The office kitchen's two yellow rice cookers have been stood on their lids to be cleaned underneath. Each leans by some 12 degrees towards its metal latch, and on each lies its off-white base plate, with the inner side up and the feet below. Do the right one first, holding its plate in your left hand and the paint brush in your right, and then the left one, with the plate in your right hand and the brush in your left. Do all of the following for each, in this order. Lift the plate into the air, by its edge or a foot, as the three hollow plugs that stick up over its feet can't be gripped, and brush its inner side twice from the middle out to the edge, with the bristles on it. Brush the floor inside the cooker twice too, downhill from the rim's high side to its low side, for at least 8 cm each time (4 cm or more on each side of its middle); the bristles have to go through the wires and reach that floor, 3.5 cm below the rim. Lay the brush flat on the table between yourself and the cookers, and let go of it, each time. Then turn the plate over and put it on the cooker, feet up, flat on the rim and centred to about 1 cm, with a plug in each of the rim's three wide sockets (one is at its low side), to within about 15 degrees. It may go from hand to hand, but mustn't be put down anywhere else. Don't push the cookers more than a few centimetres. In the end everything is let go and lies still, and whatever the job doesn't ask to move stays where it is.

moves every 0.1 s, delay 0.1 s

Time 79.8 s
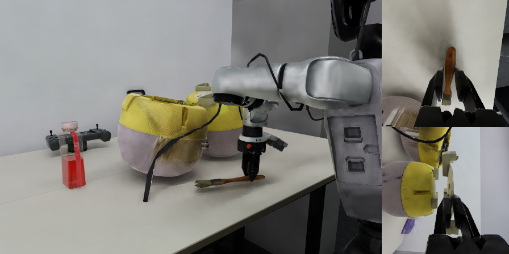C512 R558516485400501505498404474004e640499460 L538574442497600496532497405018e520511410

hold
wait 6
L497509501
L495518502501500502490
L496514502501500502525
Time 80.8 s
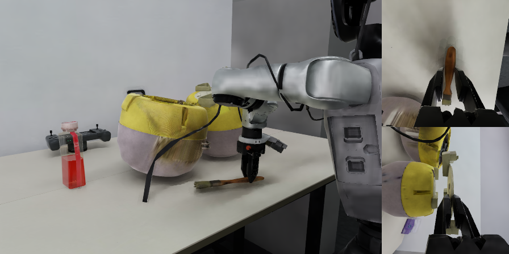C512 R558516485400501505498404474004e640499460 L537577442496600497532498405018e520512410

L498506501501501501525
L500502500500500500519
L500500500
hold
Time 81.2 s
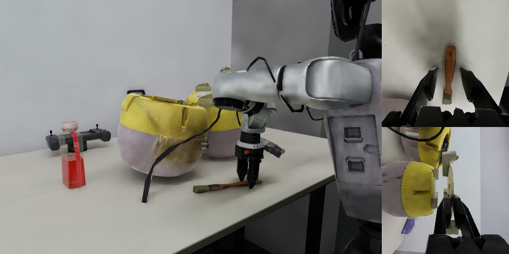C512 R558516485400501505498404474004e640499460 L536578442495600497532499405041e520513410

hold
hold
hold
Le500500500
Le500500500
Le500500500
Le500500500
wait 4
L500484500
L500468500
R495493505494503500497 L503456509506496492500
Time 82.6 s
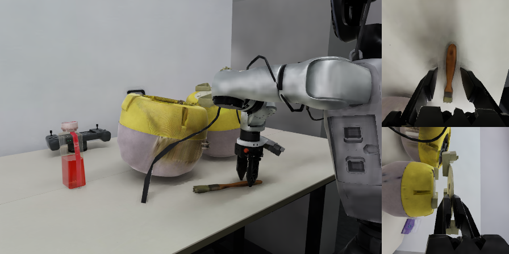C512 R558516485400501505498404474004e639499460 L535573443494600499532501405042e519511408

R489486511488507499497 L507454517511492483500
R483473516477510500497 L509452531521490471506
R480467519469512499497 L511449541529490464506
R482464517460510500497 L508444544536492462511
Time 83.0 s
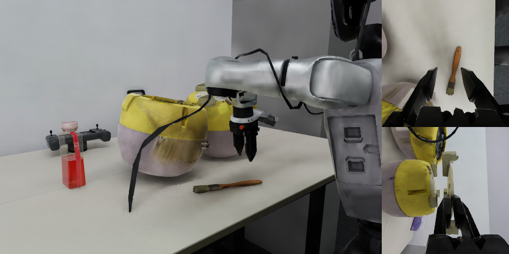C512 R553510489401506514494400496004e638499462 L536558450520596519545508411047e515508401

R486463517455509500497 L506437546541495463508
R491463513450505501497 L500431541545497467512
R494463508446502502497 L495427537548497469508
R499466503444498503497 L490425528550496473511
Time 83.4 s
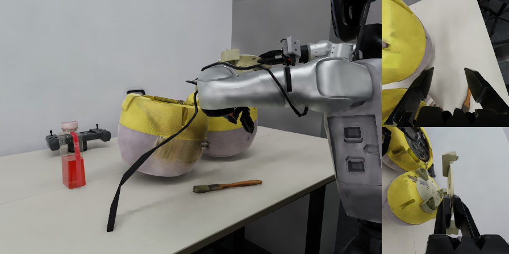C512 R548497494403516517495414550004e633499465 L535539464550561561559528424062e512515391

R502468499443496504497 L487424522552495476508
R505469495443493505497 L484425513553493479511
R507469491443491505497 L482426506553491480508
R509470488444490505497 L482429497552489481506
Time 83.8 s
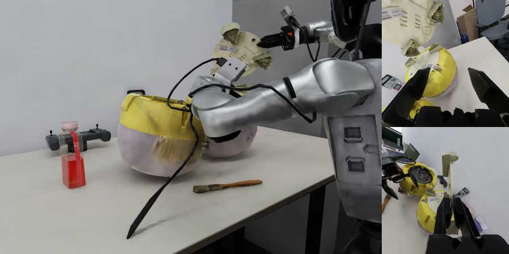C512 R549486493402518500493464593004e627497468 L530518470553501585575547453076e514525387

R510471487445489506497 L482432491550487482500
R510475487452489505497 L487442487543488486500
R509478487459489505497 L491450486537490489500
R507483489470491504497 L495464487527493493500
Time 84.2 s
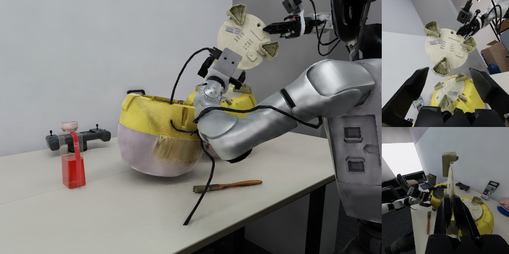C512 R552478489402507482484522596004e621494469 L526498468536448578588547491078e518533390

R505487491478492503497 L497474489519495495500
R503491493489495502497 L498485493510497497500
R501495495495497501497 L500492496505499498500
R499498496 L500496498
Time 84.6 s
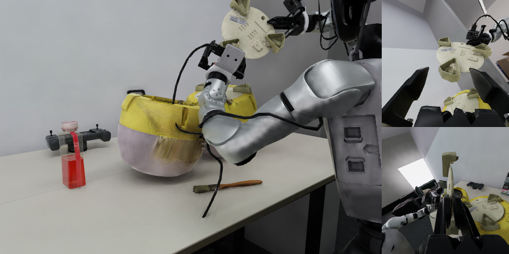C512 R553475487403501476479539589004e619492469 L525492465530435570590544502078e520535392

R499498497 L501497499
R499497497 L501498499
R499497497 L501498499
R499497497 L501498499
